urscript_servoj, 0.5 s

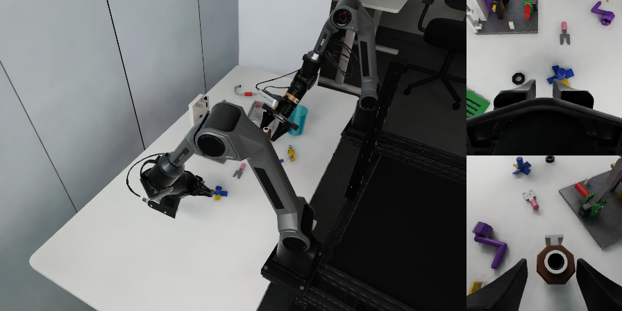R joints 10 110 -30 -75 -38 21, 272 -123 62, 25 65 -72, 93 -37 -2, 55. L joints 16 119 -59 -55 60 -38, 332 224 97, 5 -72 -69, -100 -5 -2, 22. Camera -106 758 851, 37 -63 -69, -86 -51 0
servoj([0.1789, 1.9241, -0.5263, -1.3086, -0.6714, 0.3616]) # right
rq_move(113) # right
servoj([0.2791, 2.0837, -1.0235, -0.9642, 1.0522, -0.6664]) # left
rq_move(200) # left

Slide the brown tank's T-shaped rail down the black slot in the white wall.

servoj([0.1880, 1.9403, -0.5356, -1.2689, -0.6733, 0.3216]) # right
rq_move(223) # right
rq_move(201) # left
